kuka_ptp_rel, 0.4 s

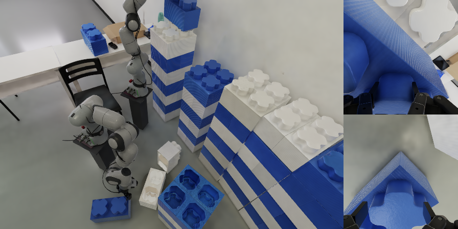R joints 0 81 -24 -117 -30 198 -56, 342 -529 238, -5 -26 -96, 98 -18 0, 88. L joints 2 -19 36 -65 38 65 134, 127 725 1306, -12 40 -91, -97 -26 1, 54. Camera 830 -780 1866, -26 58 -77, 89 46 5

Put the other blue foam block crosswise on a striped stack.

R: PTP_REL {A1 -1.75, A2 4.30, A3 0.57, A4 5.31, A5 0.32, A6 -0.80, A7 -0.09}
L: PTP_REL {A1 0.43, A2 -2.59, A3 -1.19, A4 -4.22, A5 0.49, A6 1.56, A7 -1.61}
L: GRIP(14.9)
